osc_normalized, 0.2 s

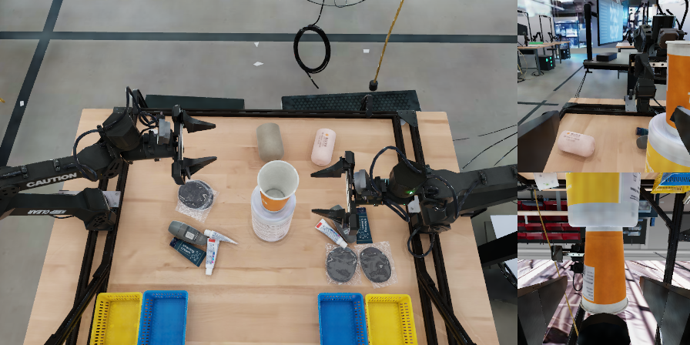R -6 -116 270, 3 99 -14, -100 3 -1, 79. L 102 120 303, 10 -99 1, -99 -10 1, 79. Camera -290 5 1026, 40 1 -92, 1 -100 0

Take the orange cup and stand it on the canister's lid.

[-0.001, -0.003, 0.002, 0.000, 0.000, 0.000, -0.99, 0.000, 0.000, 0.000, 0.000, 0.000, 0.000, -1.00]
